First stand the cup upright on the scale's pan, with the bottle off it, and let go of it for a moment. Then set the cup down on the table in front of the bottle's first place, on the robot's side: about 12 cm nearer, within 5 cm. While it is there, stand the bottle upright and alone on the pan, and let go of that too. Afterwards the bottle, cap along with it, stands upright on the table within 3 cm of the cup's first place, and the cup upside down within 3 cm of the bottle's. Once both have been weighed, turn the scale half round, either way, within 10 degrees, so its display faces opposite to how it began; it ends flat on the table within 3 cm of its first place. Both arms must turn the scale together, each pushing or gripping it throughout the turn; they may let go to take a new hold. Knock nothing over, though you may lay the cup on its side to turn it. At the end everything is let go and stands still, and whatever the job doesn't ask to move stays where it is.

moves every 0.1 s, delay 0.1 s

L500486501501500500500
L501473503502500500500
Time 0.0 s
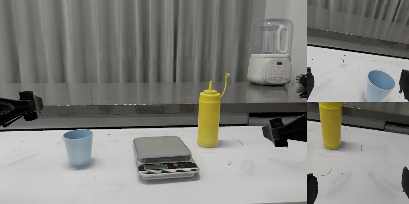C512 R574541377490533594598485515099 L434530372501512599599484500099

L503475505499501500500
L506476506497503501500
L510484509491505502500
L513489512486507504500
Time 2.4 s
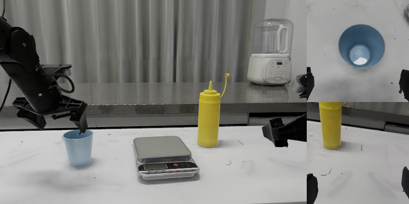C512 R574541377490533594598485515099 L451547389513582556597500477099

L504489504
L503488505
L503488504
L503488504
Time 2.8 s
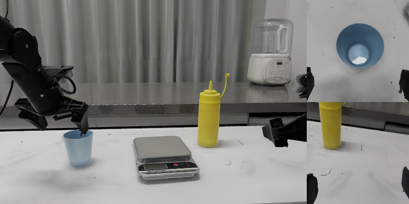C512 R574541377490533594598485515099 L451547390513583555597500476099

L503491503
L502494501
L501496500
L500497500
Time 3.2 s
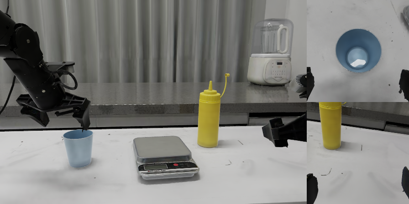C512 R574541377490533594598485515099 L452545391514582555597500476099

L500498500
L500498501
hold
hold
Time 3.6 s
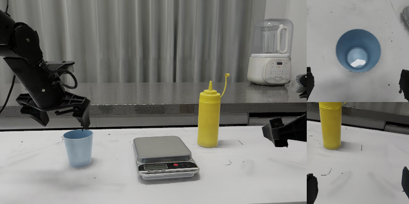C512 R574541377490533594598485515099 L452545390514582555597500476099

hold
L501505504
L502510508
L505521515
L506530520
L507535523
L507537522
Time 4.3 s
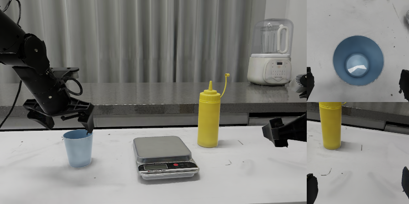C512 R574541377490533594598485515099 L453550396514582556597500476099

L506531518
L505524514
L503514507501500500467
L502507503501500500467
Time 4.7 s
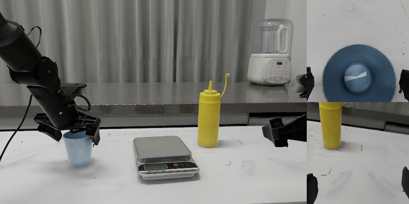C512 R574541377490533594598485515099 L455560402514582555597500476092

L501503501501500500481
L500503499500501500491
L500503499500501500491
L500503499500501500491
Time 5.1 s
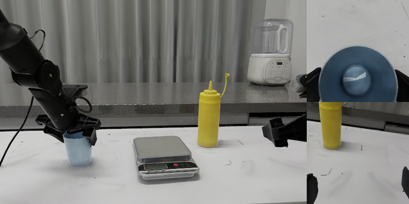C512 R574541377490533594598485515099 L455560403514582556597500476074

L499495498
L499487498
L499473498
L500460499
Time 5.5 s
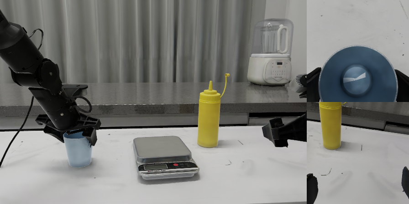C512 R574541377490533594598485515099 L455559402514582555597500475074

L500458501
L499464500
L498478500
L498487500
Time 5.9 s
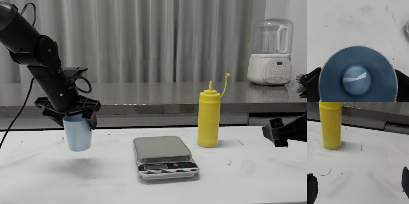C512 R574541377490533594598485515099 L456549402514582555597500475074

L498492500
L499493501
L499492502
L499493502
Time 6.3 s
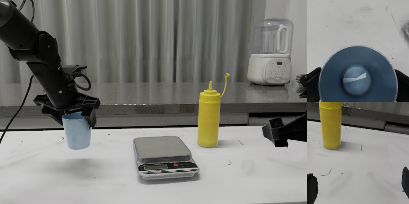C512 R574541377490533594598485515099 L455548402514582555597500475074

L499494501
L500496501
hold
hold
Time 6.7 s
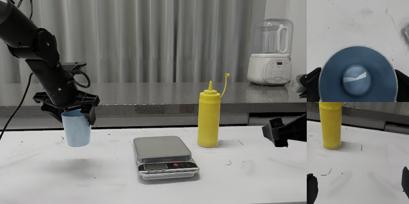C512 R574541377490533594598485515099 L455546402514582556597500475074

hold
hold
L511498504500503500490
L522496508500506500490
L534495511500509500490
